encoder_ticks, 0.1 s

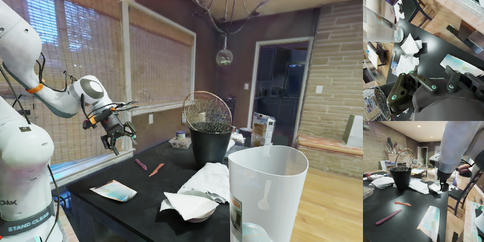R joints 8 -36 21 -165 -27 130 3, 334 49 245, 24 -48 -85, -58 63 -52, 90. Camera -18 -613 530, 70 68 -21, 70 -71 2
2134,1643,2285,168,1737,3522,2087,90

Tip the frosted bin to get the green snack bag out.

2126,1493,2122,110,1718,3534,1860,89
